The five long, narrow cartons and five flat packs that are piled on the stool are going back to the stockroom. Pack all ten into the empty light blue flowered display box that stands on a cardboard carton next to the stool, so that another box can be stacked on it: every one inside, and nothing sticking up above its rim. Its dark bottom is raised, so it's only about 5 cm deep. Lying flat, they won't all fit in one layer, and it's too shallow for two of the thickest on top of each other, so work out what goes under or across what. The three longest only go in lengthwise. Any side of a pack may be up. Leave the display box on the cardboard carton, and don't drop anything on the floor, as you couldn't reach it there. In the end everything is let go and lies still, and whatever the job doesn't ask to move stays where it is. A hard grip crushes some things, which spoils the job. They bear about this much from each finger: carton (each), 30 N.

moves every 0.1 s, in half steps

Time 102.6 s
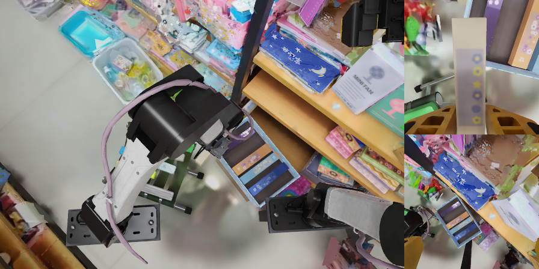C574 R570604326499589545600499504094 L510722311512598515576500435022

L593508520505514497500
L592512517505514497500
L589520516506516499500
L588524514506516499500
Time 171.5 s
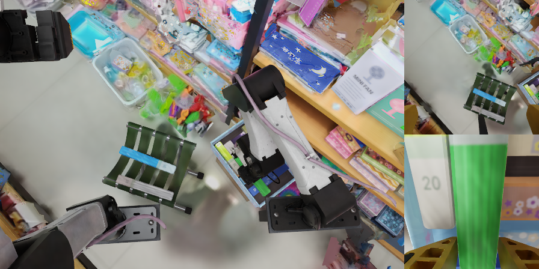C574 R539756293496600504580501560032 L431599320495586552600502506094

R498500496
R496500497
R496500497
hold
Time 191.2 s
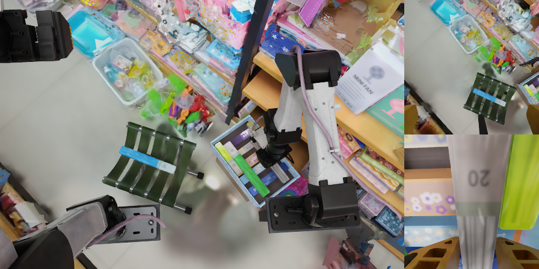C574 R557756304506600492582500558028 L431599320495586552600502506094

R502498499497496499514
R501498497497496499514
R500498500500496500508
hold
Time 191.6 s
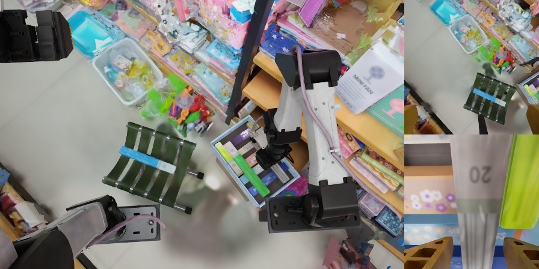C574 R557756304506599491581500559041 L431599320495586552600502506094

hold
hold
R499480521504500500500
R495460537512500501500
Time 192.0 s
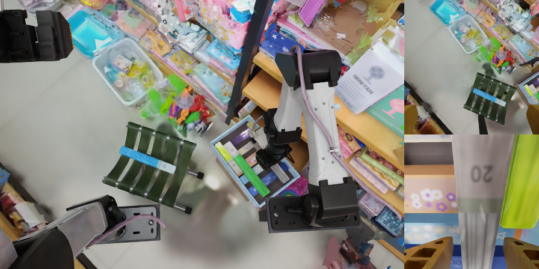C574 R557755304506599491580500560041 L431599320495586552600502506094

R495440537512500501500
R496428533510498502500
R489408514505494502500
R482394500504488503500
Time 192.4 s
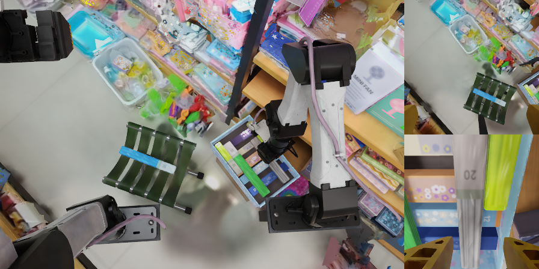C574 R557744307506600494580499560041 L431599320495586552600502506094

R456382496504484505500
R433382498508480507500
R412400497506482508500
R409420494506488508500
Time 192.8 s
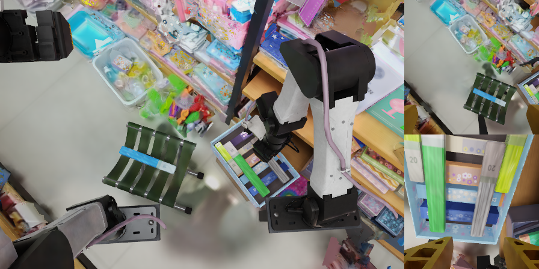C574 R548726306506600496571498571041 L431599320495586552600502506094

R408442492504494509500
R412454486502496508500
R413462488500498509500
R406466497502498510500
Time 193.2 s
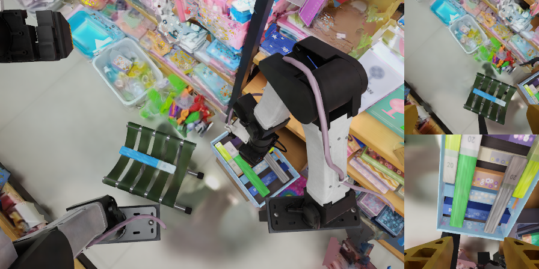C574 R537719302508600494565500576041 L431599320495586552600502506094

R399470510506500513500
R394472510506498513500
R395474507505498511500
R394476505503498512500
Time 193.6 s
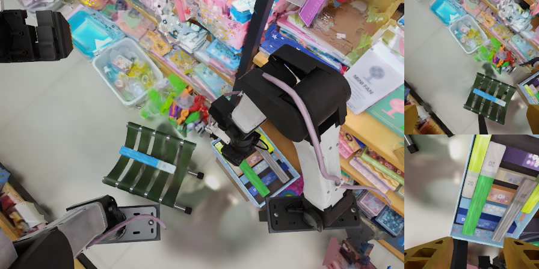C574 R524717302507600496560499580041 L431599320495586552600502506094

R392478506504498514500
R393480502504498514500
R395486496503496512500
R397490493500496509500
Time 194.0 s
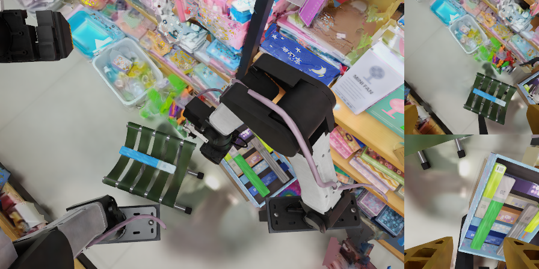C574 R508714303503600500556499583041 L431599320495586552600502506094

R401498491499496507500
R406502487496496506500
R405504485496494506500
R405504485499494507500
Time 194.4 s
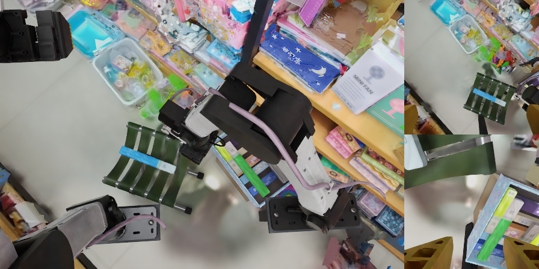C574 R494713303501600501551499586041 L431599320495586552600502506094

R403504486499492507500
R405504485498492505500
R405506485498492505500
R405506485498492505500
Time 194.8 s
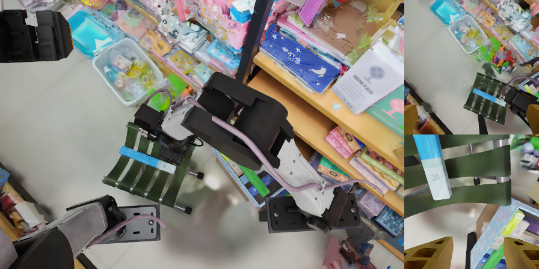C574 R480714303499600502546499589041 L431599320495586552600502506094

R405508485498492505500
R404510483499492507500
R410512482499492507500
R416514482498494505500
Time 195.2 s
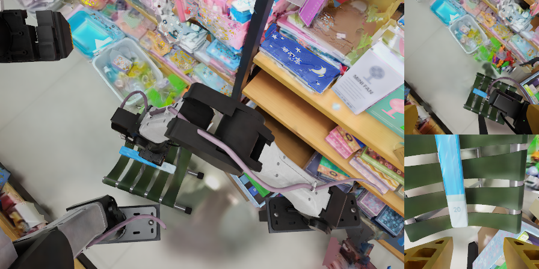C574 R466715302497600503541499591041 L431599320495586552600502506094

R425516482497494504500
R432518483497494504500
R441522483497494504500
R450524482497496504500
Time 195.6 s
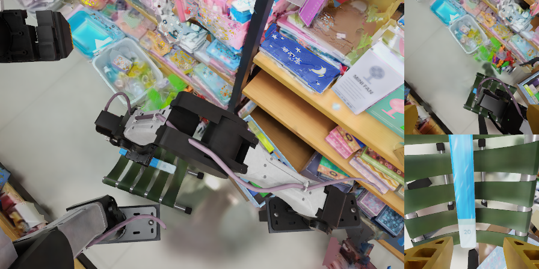C574 R456717302496600503538499593041 L431599320495586552600502506094

R462528480497496504500
R473530480
R483524482
R485516483
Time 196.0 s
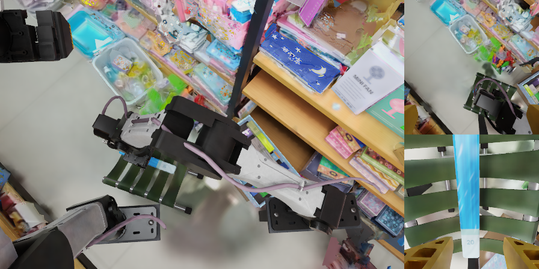C574 R455721302497600503537499593041 L431599320495586552600502506094

R483508483
R480504485
R482504484
R486504484
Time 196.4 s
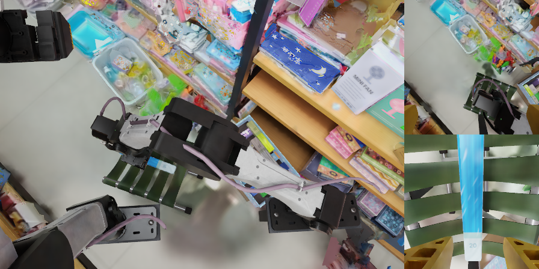C574 R453721301496600503536499593041 L431599320495586552600502506094

R495506489
R497512495498498501500
R499514498
R498512501
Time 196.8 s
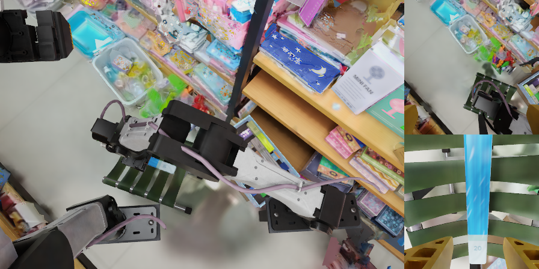C574 R453723299496600501536500593041 L431599320495586552600502506094

R496512502
R495512503
R496514502
R498514501
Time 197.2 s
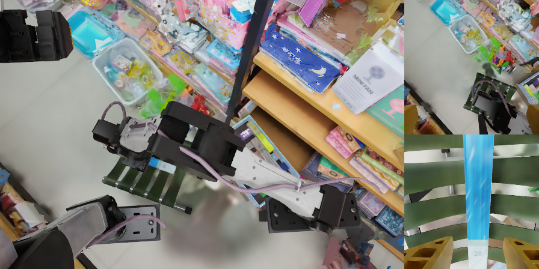C574 R453725299496600501536500593041 L431599320495586552600502506094

R498508501
R496502502
R495498503
R495498503
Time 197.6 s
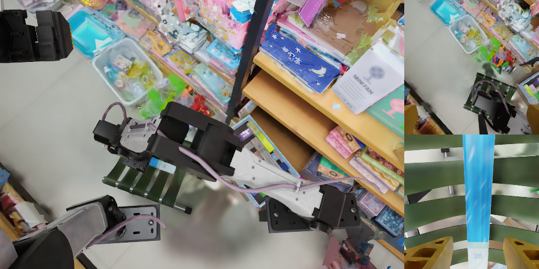C574 R453726299496600501536500593041 L431599320495586552600502506094

hold
hold
R497514504
R496528506
R501536506
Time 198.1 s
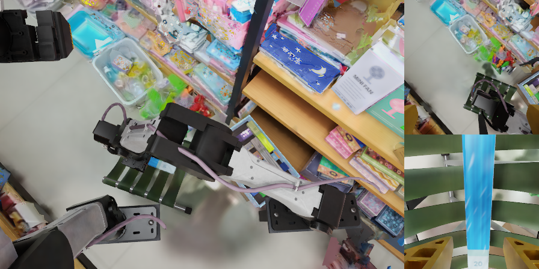C574 R452728300495600502536500593041 L431599320495586552600502506094

R504536505
R503522505
R501516506
R499512507
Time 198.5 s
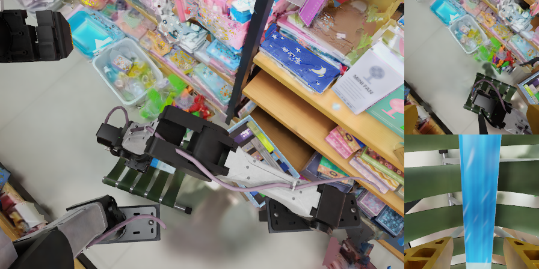C574 R452733300495600502536500593041 L431599320495586552600502506094

R499512507
R503516505
R503516505
R503512507
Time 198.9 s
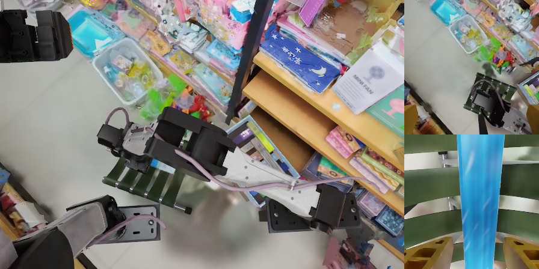C574 R452735300495600502535500593041 L431599320495586552600502506094

R503510507
R503510505
R501508506
R503506507
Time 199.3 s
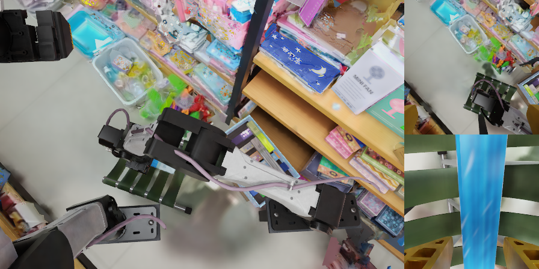C574 R452737300495600502535500594041 L431599320495586552600502506094

R503502505
R503500507
R503500507
R503500505
R503500505
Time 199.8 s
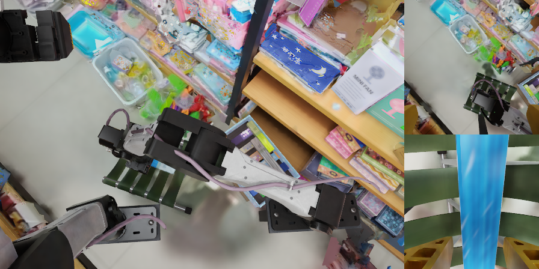C574 R452737300495600502535500594041 L431599320495586552600502506094

hold
hold
hold
R500500500500502500495
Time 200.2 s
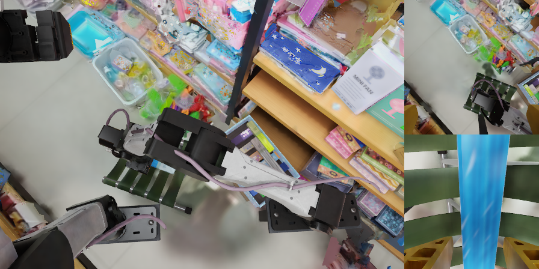C574 R452737300495600502534500594040 L431599320495586552600502506094

R500500500500502500495
R500500500500502500493
R500500500500502500493
R500500500500502500493
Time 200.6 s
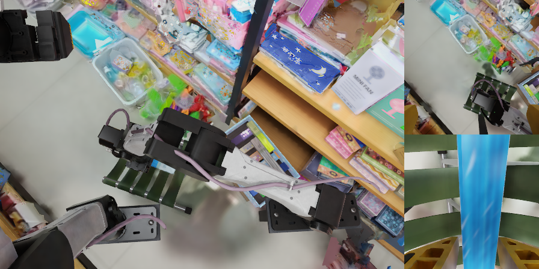C574 R452737300495600502534500594030 L431599320495586552600502506094

R500500500500502500493
R500500500500502500493
R500500500500500500493
R500500500500500500495
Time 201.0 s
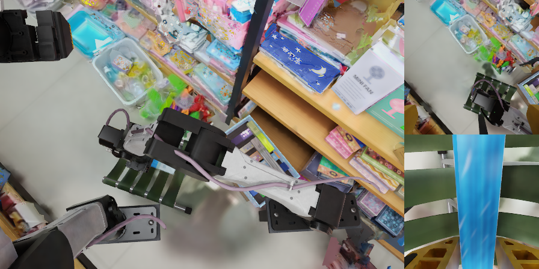C574 R452737300495600502534500594028 L431599320495586552600502506094

R500500500500500500495
R487468506503500505506
R472434511503500512500
R481416511504500509500
R489398510504500509500
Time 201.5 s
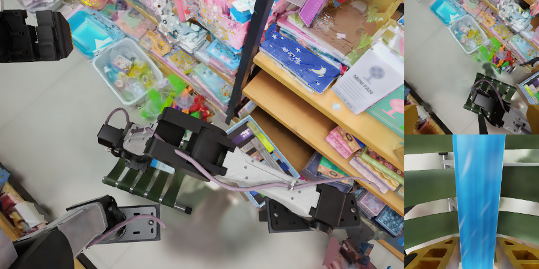C574 R451734300494600502534500594028 L431599320495586552600502506094

R513398509504506509500
R541410507503510505500
R567434506501514502500
R581452508501516502500
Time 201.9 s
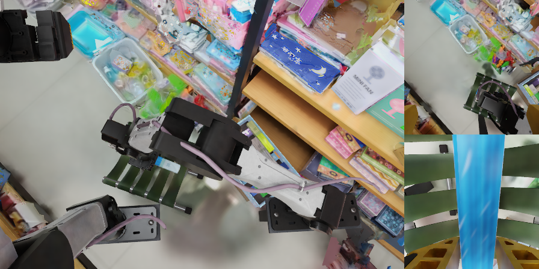C574 R458725300493600503538500592028 L431599320495586552600502506094

R586464509501516502500
R587468506500514500500
R585470507500514500500
R584472505501514502500
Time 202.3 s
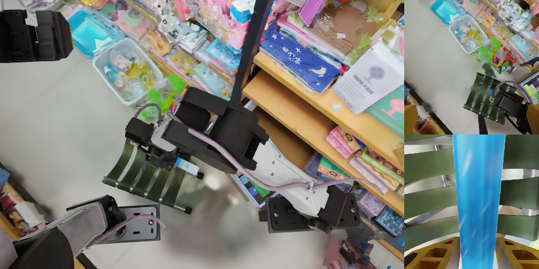C574 R473725299494600502545500589028 L431599320495586552600502506094

R554472506504510503500
R557474504503510501500
R563476504504510503500
R554476506503510501500
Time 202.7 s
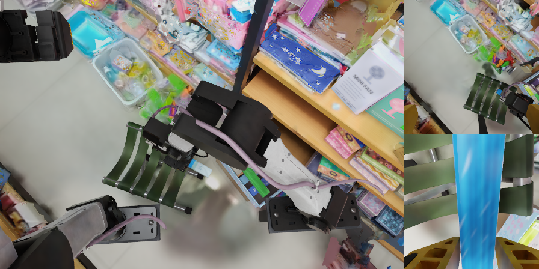C574 R484725299495600502550500587028 L431599320495586552600502506094

R561478507503510501500
R564478505504510503500
R555476505503508501500
R559480503502510499500
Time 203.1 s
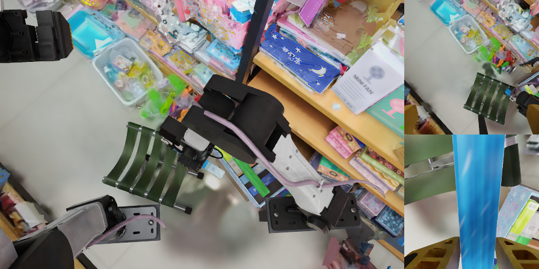C574 R493725299496600502555500584028 L431599320495586552600502506094

R566482504503510501500
R554480503503508501500
R561482503502508499500
R565482503503506501500
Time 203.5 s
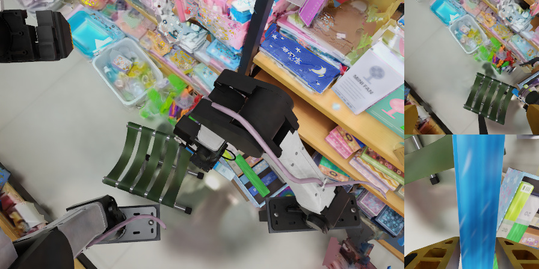C574 R503726298496600502560500580028 L431599320495586552600502506094

R582482501503508501500
R589482501503510501500
R588484499503508501500
R584484501503508501500
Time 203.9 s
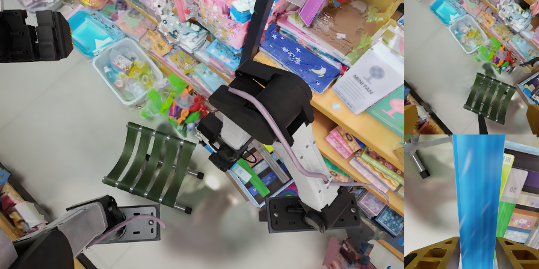C574 R517726299496600503567500574028 L431599320495586552600502506094

R585490498502506499500
R584492496500506500500
R583498494500504500500
R584506492500504500500
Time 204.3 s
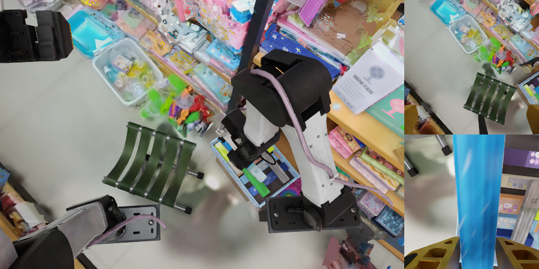C574 R529726301495600506573500568028 L431599320495586552600502506094

R585518484499502498500
R589530474494502496500
R581538466491502495500
R570540470492500497500
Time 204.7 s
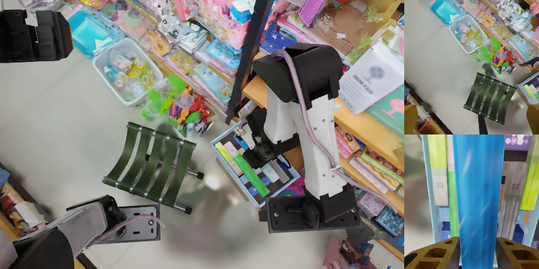C574 R542732301495600508578499562028 L431599320495586552600502506094

R552542469492498497500
R540542472492498497500
R523538483495498498500
R515534493498500501500
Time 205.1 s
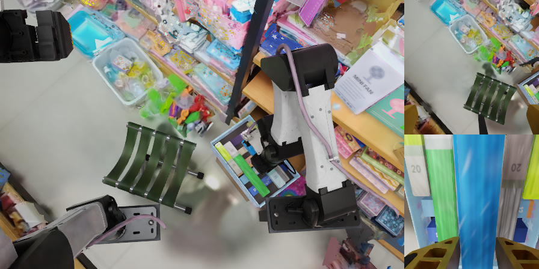C574 R548740299497600505580500560028 L431599320495586552600502506094

R508530494
R508526489498502501500
R506514489
R505504491
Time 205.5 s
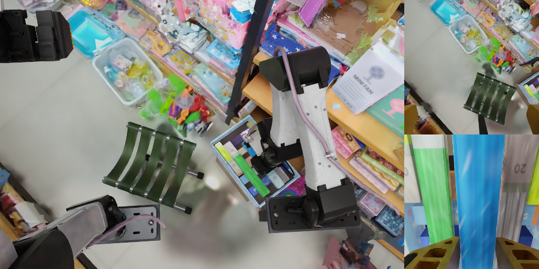C574 R548744299496600505580500560028 L431599320495586552600502506094

R504498494
R504496494
R503496492
R504496489
R504496489
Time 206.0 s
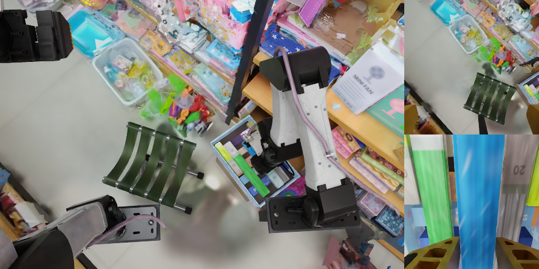C574 R548744299496600506581500559028 L431599320495586552600502506094

R503504492
R502510495
R501512493
R502512495
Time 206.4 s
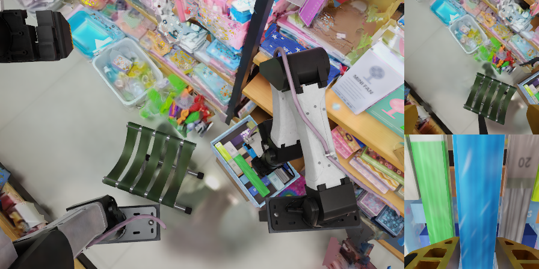C574 R549745297496600504581501559028 L431599320495586552600502506094

R499514503
R498516505
R499516503
R499510503
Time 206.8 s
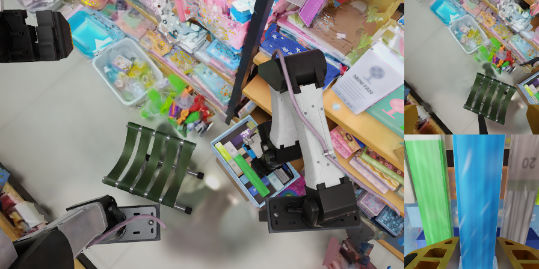C574 R549748297496600504581501559028 L431599320495586552600502506094

R499506503
R500502504
R498502505
R498502505
R498502505
